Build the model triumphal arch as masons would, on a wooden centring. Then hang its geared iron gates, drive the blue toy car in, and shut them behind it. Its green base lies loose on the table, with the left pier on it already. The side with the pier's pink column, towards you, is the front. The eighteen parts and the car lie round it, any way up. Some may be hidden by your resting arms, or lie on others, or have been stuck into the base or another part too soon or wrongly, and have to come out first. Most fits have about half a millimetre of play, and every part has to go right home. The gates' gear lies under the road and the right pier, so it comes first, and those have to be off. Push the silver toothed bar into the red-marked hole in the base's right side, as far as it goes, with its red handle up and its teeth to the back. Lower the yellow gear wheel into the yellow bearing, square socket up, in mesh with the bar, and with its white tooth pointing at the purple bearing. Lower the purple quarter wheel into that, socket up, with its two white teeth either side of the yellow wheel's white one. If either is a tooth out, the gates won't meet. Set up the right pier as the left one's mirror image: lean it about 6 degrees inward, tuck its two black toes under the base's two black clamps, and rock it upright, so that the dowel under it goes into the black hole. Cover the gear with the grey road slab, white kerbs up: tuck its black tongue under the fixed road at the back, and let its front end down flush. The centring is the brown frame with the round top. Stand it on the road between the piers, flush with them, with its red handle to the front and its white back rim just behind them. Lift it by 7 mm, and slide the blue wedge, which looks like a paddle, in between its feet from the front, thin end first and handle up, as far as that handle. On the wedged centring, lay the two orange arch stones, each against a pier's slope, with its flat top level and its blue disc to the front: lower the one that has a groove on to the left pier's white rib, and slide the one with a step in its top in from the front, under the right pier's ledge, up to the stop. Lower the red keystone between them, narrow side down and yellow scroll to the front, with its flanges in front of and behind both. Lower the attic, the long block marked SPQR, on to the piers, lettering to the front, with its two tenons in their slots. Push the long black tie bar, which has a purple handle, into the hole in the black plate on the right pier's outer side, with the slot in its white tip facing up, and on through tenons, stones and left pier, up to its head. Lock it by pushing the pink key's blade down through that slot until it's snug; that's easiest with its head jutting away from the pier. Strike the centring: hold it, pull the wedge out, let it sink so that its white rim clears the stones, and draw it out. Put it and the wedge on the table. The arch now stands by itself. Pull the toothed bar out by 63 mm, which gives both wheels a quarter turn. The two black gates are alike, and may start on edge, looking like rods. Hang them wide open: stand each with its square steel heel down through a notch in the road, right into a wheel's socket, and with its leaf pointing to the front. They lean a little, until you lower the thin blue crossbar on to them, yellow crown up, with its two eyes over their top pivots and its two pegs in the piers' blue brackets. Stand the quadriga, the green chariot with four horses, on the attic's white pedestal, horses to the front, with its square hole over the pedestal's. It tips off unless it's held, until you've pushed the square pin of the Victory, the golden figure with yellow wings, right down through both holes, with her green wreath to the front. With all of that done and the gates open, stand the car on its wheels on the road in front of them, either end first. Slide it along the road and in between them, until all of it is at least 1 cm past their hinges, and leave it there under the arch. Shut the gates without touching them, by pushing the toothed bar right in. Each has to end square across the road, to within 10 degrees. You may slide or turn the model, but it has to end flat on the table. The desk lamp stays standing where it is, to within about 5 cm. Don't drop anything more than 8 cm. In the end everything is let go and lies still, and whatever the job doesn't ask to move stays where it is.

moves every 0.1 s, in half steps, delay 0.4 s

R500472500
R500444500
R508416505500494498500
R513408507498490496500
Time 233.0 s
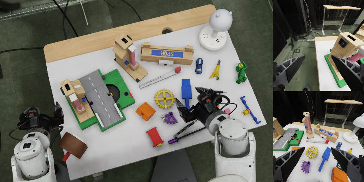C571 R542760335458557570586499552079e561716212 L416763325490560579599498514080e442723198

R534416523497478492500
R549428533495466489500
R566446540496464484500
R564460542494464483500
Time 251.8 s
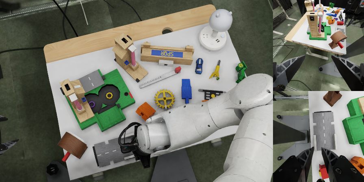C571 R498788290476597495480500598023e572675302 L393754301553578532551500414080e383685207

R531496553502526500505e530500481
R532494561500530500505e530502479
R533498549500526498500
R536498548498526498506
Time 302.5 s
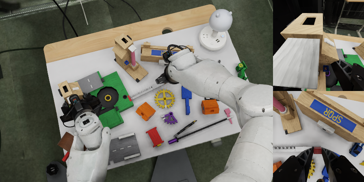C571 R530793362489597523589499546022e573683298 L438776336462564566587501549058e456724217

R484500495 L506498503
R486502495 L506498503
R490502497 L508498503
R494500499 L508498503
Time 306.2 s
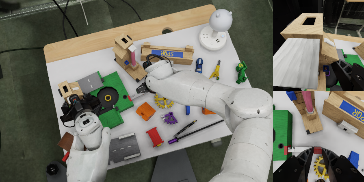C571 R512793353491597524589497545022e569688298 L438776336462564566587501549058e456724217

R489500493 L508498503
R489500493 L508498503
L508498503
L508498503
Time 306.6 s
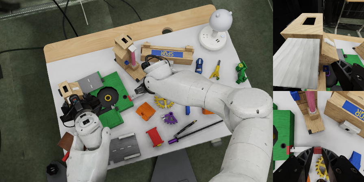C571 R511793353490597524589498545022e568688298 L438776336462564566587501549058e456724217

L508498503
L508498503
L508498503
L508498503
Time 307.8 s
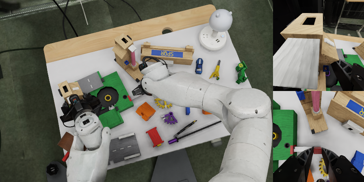C571 R508793351490597524589498545022e567689298 L438776336462564566587501549058e456724217

R483500492 L508498503
R485500493 L508498503
R486500495 L508498503
R488500495 L508498503
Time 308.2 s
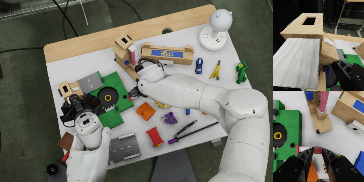C571 R504793349490597523589499545022e566689298 L438776336462564566587501549058e456724217

R488500495 L508498503
R492500497 L508498503
R496500500 L508498503
L508498503
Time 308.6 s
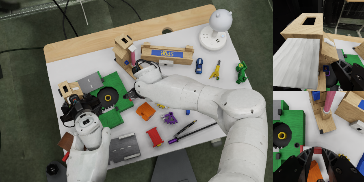C571 R501793348489597523589499546022e565690298 L438776336462564566587501549058e456724217

L508498503
L508498503
L508498503
L508498503
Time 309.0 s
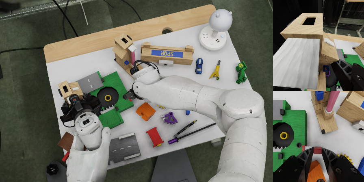C571 R500793347489597523589499546022e564690298 L438776336462564566587501549058e456724217

L508498503
L508498503
L508498503
L508498503
L508498503
L508498503
L508498503
R492500497 L508498503
R487500493 L508498503
R483500490 L508498503
R483498492 L508498503
R487498493 L508498503
R487500493 L508498503
R487500493 L508498503
R487500493 L508498503
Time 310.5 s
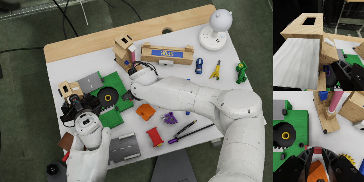C571 R498793346489597523589499546022e563691298 L438776336462564566587501549058e456724217

R490498495 L508498503
R494498497 L508498503
L508498503
L508498503
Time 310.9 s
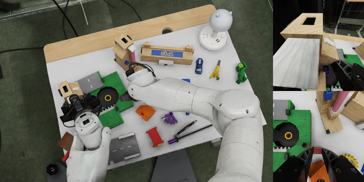C571 R496793345489597523589499546022e562691298 L438776336462564566587501549058e456724217

L508498503
L508498503
L508498503
L508498503
L508498503
L508498503
L508498503
L508498503
L508498503
L508498503
R496500498 L508498503
R494500497 L508498503
R494500497 L508498503
R494500497 L508498503
R494500497 L508498503
R494500497 L508498503
R494500497 L508498503
R494500497 L508498503
R494500497 L508498503
R494500497 L508498503
R494500497 L508498503
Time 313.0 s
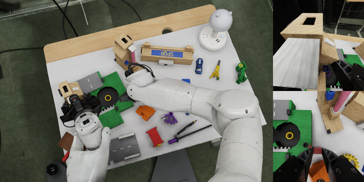C571 R496793345489597523589499546022e562692298 L438776336462564566587501549058e456724217

R494500497 L508498503
R494500497 L508498503
R494500497 L508498503
R494500497 L508498503
R496500498 L504498502
R498500500 L502498500
R498500500500500500514 L502498500500500500514
R498500500500500500513 L502498500500500500513
R498500500500500500511 L502498502500500500511
R508502503 L496498500
R508502503 L494498499
R508502503 L494498499
R508502503 L494498499
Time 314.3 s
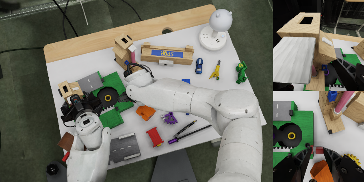C571 R494793344488597523589500546033e561692298 L439776336463565567588501548069e456724217

R508502503 L494498499
R508502503 L494498499
R508502503 L494498499
R506502503 L496498502
R506502503
R506502503
R504502500
R504502500
R504502500
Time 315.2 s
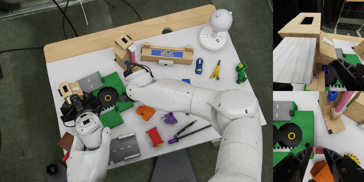C571 R494793344489597523589500546034e562691298 L439776337462564567588501548069e456724217

R504502500
R504502500
hold
R504486496 L505492492
R507470493 L507486485
R500474496e514492499 L509490487e495500487
R508462497500494502500 L514484481
R515444487500490502500 L517474471
R513458495502494502500e532478499 L516482479e498500480
R522484504504484504500 L519478472
R516498502502484504500e522488496 L512482481e492500481
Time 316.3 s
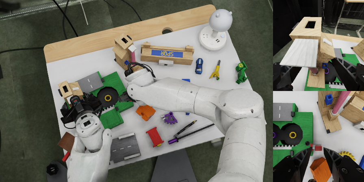C571 R496788343489597523588499547034e565690298 L440774334462564566587501549069e456724215

R514498501e512494497 L511492491e483502492
R514498501502484504500 L512480479
R526500500503470506507 L514478483
R544502504503466506507 L511492491
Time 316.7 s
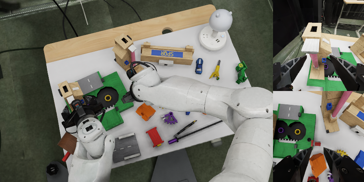C571 R498783342485596523584500555034e571686298 L442769330462564566587501549069e456724210

R544500504503466506507 L502502496
R544498506505466507500
R542498506505466509506
R541498508503466506500
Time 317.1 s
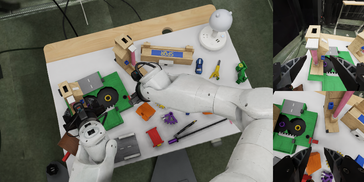C571 R503783341476595520571503570040e577682296 L444766327462564567587501549069e455724208

R545498510503466506505
R541498510505466507500
R543500508505466507500
R540500506503466508500
